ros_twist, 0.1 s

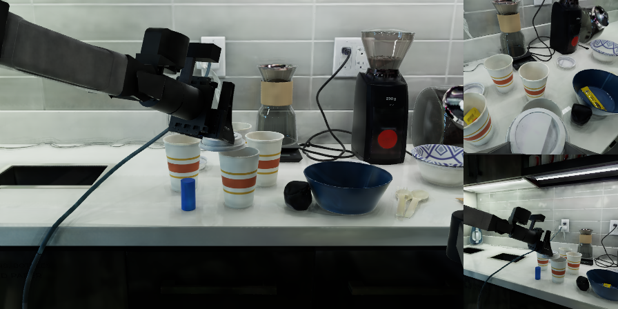R 546 15 157, 93 2 -37, 2 -100 1, 67. Camera -123 -501 374, 78 56 -28, 58 -81 0

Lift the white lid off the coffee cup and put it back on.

twist: {linear: {x: 0.046, y: -0.005, z: 0.009}, angular: {x: 0.00, y: 0.00, z: 0.00}}
gripper: {position: 0.063}
